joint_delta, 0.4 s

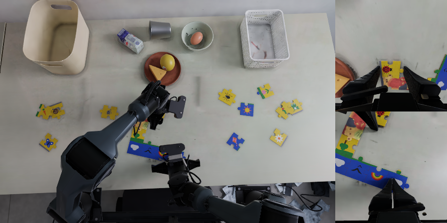R joints 76 107 -46 -40 32 103, 156 -20 16, 39 6 -92, 10 -99 -2, 0. L joints -38 129 -90 -2 57 66, 331 35 16, 0 0 -100, -97 23 0, 63. Camera 156 7 834, 21 -1 -98, -1 -100 0

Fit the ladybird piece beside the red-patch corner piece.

R500508497512506492500 L500505501500495501498
